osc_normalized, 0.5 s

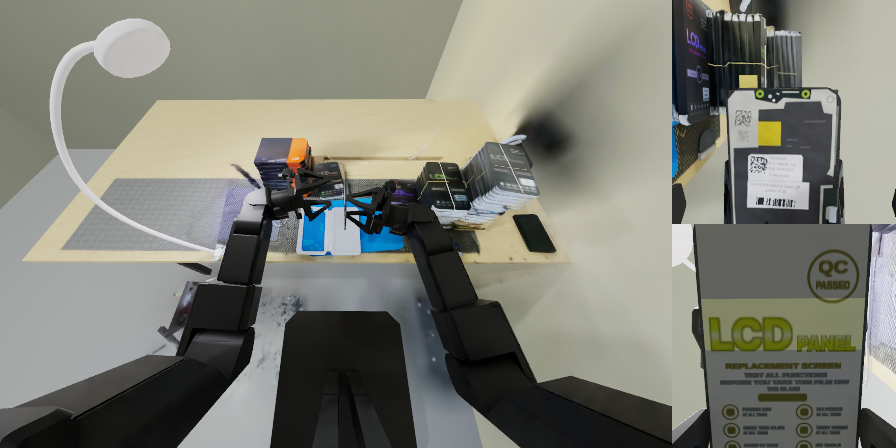R 487 -4 168, 26 97 0, -1 0 -100, 70. L 529 57 171, 26 -97 0, 0 0 100, 99. Base. Camera 219 26 561, 49 1 -87, 1 -100 -1

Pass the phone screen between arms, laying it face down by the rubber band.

[0.005, 0.000, 0.008, 0.000, -0.006, 0.000, -0.17, -0.006, -0.141, 0.014, -0.037, 0.007, -0.008, -0.98, 0.000, 0.000, 0.000]
